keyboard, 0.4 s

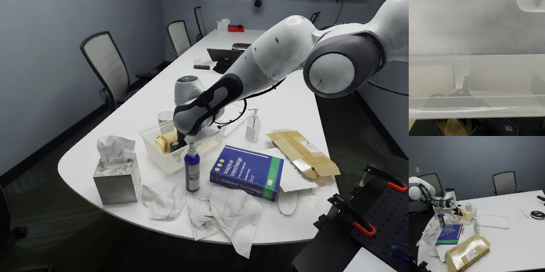R -62 608 711, -3 100 3, -75 0 -66, 76. Camera 614, 1 57 82, 100 -2 0

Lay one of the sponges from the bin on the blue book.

> a1 r36 w1 x18
